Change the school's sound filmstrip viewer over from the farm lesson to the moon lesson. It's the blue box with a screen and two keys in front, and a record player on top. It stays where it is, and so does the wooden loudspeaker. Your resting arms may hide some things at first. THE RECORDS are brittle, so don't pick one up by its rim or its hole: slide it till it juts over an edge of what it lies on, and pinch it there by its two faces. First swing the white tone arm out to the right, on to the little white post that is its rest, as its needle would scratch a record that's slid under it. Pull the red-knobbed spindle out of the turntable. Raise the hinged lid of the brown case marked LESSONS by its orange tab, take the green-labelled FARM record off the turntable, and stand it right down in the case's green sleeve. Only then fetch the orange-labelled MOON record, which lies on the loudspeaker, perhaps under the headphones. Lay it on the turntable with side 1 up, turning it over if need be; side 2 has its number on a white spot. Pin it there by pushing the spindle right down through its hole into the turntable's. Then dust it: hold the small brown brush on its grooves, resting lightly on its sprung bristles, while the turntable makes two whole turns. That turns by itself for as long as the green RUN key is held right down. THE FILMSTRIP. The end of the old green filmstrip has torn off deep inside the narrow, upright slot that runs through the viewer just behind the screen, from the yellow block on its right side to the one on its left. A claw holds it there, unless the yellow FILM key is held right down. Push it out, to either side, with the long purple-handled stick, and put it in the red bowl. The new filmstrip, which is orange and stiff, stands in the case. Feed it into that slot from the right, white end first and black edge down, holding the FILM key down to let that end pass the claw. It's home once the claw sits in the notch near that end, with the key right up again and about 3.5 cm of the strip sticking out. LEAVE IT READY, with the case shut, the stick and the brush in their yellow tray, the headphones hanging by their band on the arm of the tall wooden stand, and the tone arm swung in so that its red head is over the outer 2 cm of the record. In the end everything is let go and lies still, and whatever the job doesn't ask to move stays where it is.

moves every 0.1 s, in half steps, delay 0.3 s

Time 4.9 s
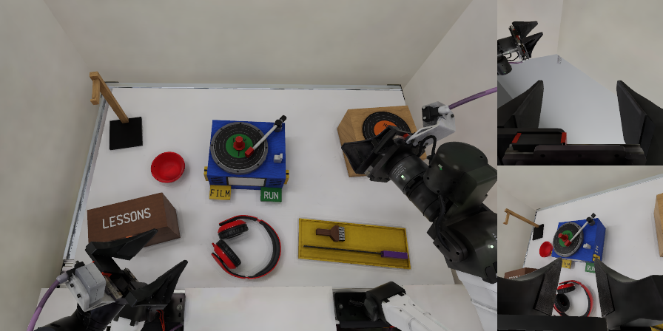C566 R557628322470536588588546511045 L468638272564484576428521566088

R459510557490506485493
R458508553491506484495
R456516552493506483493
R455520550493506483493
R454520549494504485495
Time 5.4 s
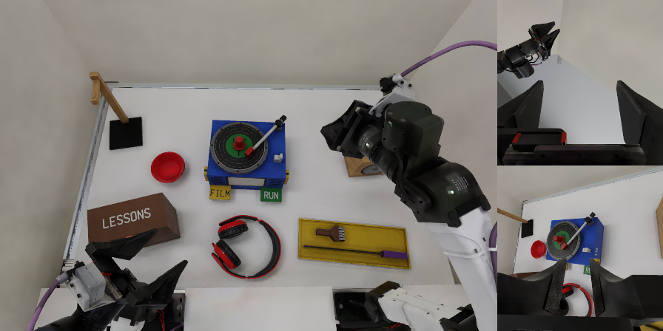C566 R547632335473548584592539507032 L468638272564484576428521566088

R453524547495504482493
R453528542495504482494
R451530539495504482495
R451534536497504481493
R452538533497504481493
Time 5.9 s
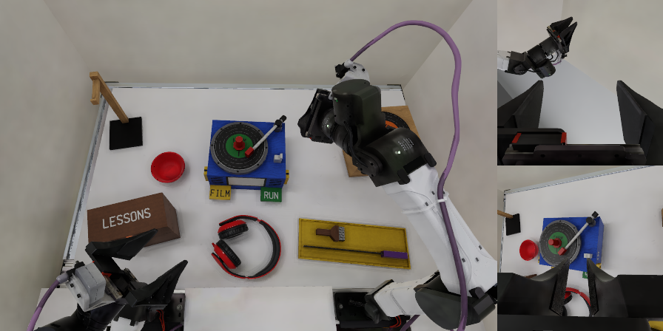C566 R536641344479558579596529504022 L468638272564484576428521566088

R453540531497504481500
R451542527498502480495
R450544525498502480500
R454546523498502480500
R470526517500504484500
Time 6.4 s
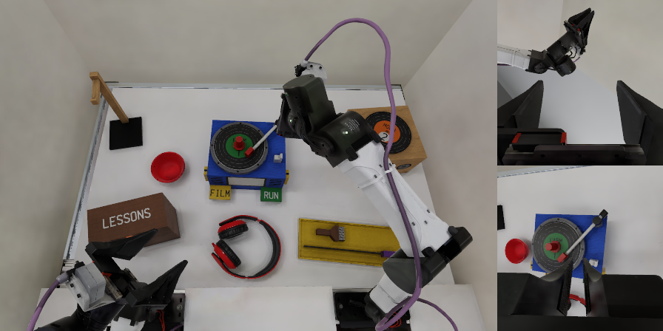C566 R524652351484565574598518504012 L468638272564484576428521566088

R477522513501504486500
R484516509504504486500
R481512511505504488500
R480514509505502488500
R483512510503502489500
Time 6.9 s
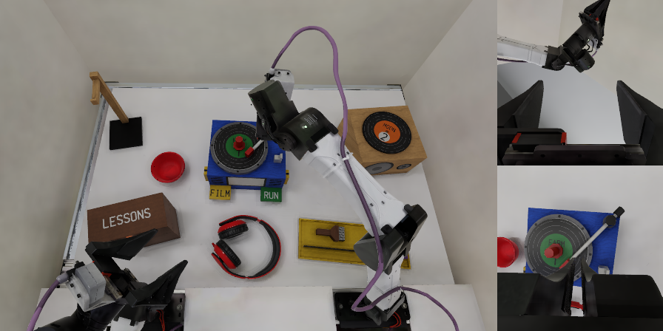C566 R515664354490570570599509505007 L468638272564484576428521566088

R488508507504502491500
R495494507505504493500
R497492506506504494493
R497492506506504494493
R494498506505502493500
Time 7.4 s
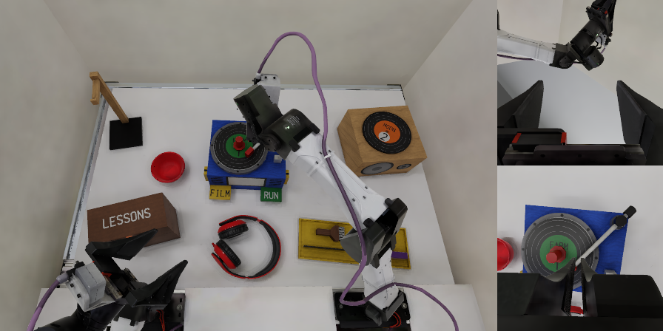C566 R510670355493572569600504506007 L468638272564484576428521566088

R491500505503502494500
R491500505503502494500
R497496504504502495500
R502490503506504494500
R504486503507504496500
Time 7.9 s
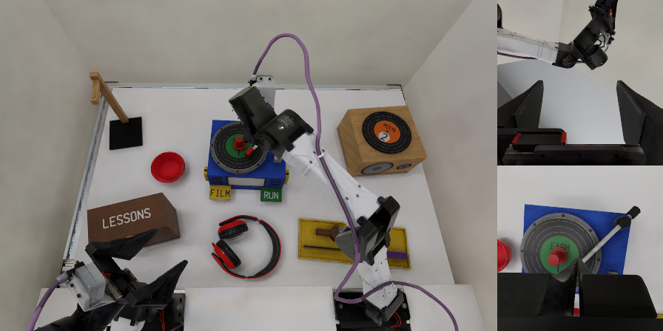C566 R509671356494572569600502506000 L468638272564484576428521566088

R504486503507504496500
R504486503505502497500
R504486503505502497500
R502486503
R501488502
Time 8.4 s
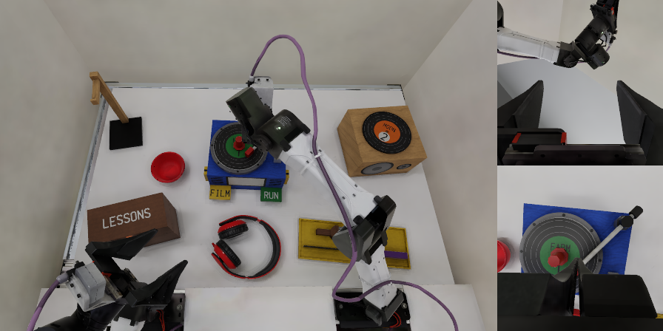C566 R508672356495572569600501506000 L468638272564484576428521566088

R501490502
hold
hold
hold
R501506502
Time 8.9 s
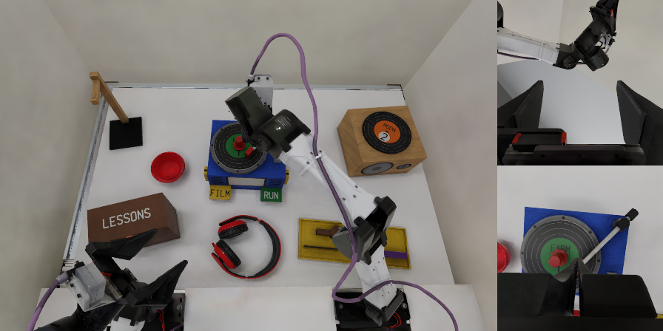C566 R509670356497570571600499505000 L468638272564484576428521566088

R501512502
R498528505
R498542508
R498552513
R495546516
R495532516506502506500
R493518516508502510500
R497508511508502510500
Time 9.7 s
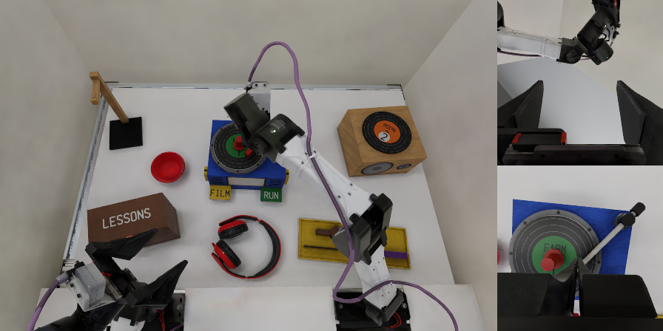C566 R509679356499573568600496506000 L468638272564484576428521566088

R502504508508502510500
R509494500508500510500
R515486494508500510500
R523488487504500507500
R529488482
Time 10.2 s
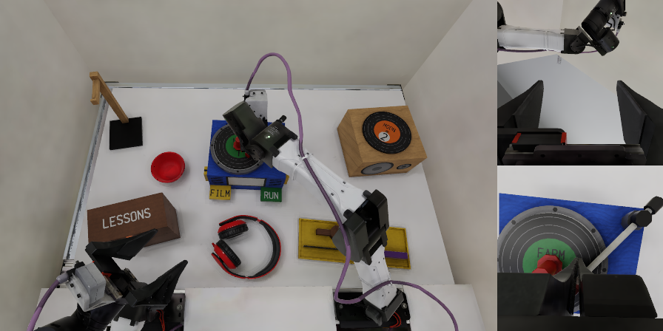C566 R508686356499573569600496506000 L468638272564484576428521566088

R534488479
R537488477
R541490475
R543490478
R547490481
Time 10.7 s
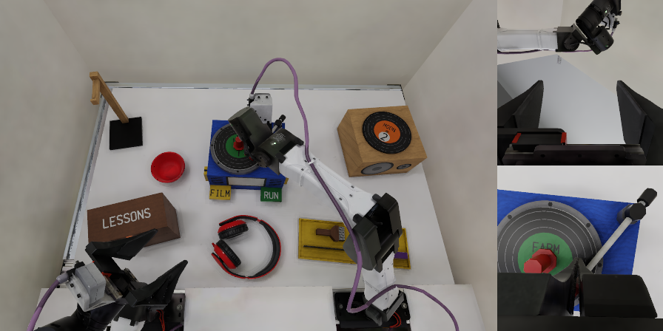C566 R511686354498571570600497506000 L468638272564484576428521566088

R548490483
R537490489
R534490490
R528488493501500506500
R527488492501500506500
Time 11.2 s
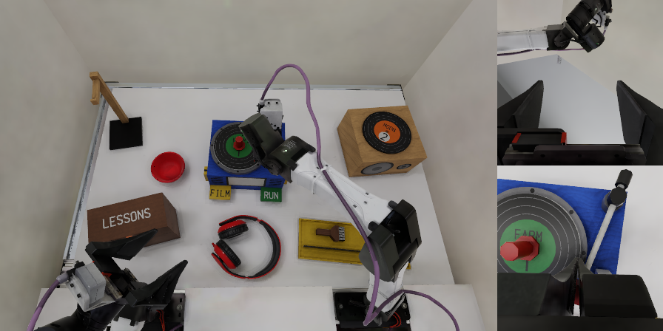C566 R517686350499571570600496505000 L468638272564484576428521566088

R530486492501500506500
R528486493502498508500
R527486494502498508500
R523486496502498508500
R519486497499498507500
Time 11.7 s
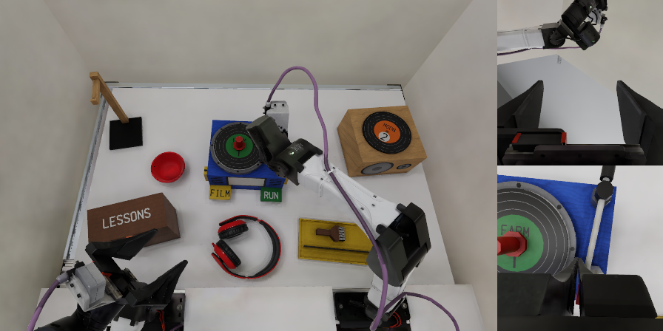C566 R521686349500571570600495505000 L468638272564484576428521566088

R514486497500498509500
R514486497502500508500
R512486498502500508500
R512486498501500506500
R511486499501500506500
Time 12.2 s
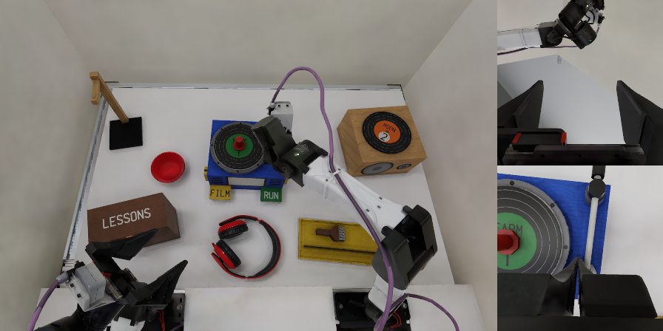C566 R523686348499571570600496505000 L468638272564484576428521566088

R511486499501500506500
R510488497501500506500
R509490500
R507496501
R504502503
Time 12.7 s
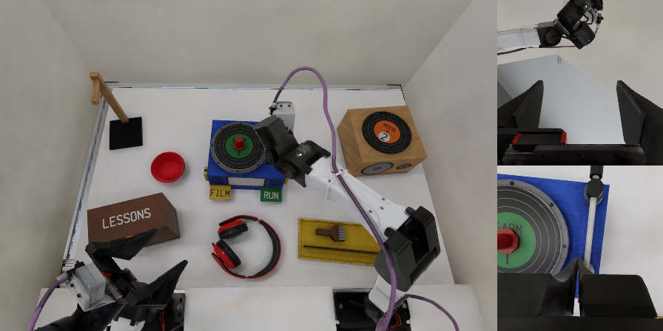C566 R524685348498571570600497506000 L468638272564484576428521566088

R503506501
R503506501
R503506501
R503506501
R503506501
R503506501
R503506501
R503506501
R498502501
R497500502
R487484498
R480468493
R469442481503498498514
R457426469507496501506
R435438470522490502509
